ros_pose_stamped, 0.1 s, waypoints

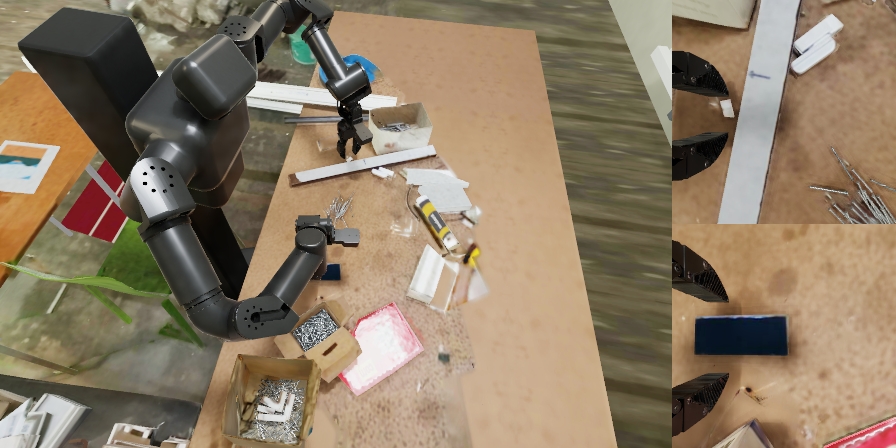R 268 -62 66, 0 0 -100, 26 -97 0, 81. L 255 451 61, 0 0 -100, -76 -65 0, 42. Camera 448 -538 1126, -13 52 -85, 97 24 0
right_pose: {position: {x: 0.2684, y: -0.0617, z: 0.0664}, orientation: {x: -0.992, y: -0.129, z: 0.001, w: 0.000}}
right_gripper: {position: 0.0806}
left_pose: {position: {x: 0.2550, y: 0.4507, z: 0.0607}, orientation: {x: 0.909, y: -0.416, z: 0.000, w: 0.002}}
left_gripper: {position: 0.0421}

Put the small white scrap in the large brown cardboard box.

right_pose: {position: {x: 0.2701, y: -0.0581, z: 0.0563}, orientation: {x: -0.992, y: -0.128, z: 0.001, w: -0.001}}
right_gripper: {position: 0.0799}
left_pose: {position: {x: 0.2542, y: 0.4610, z: 0.0552}, orientation: {x: 0.916, y: -0.402, z: 0.000, w: 0.001}}
left_gripper: {position: 0.0408}
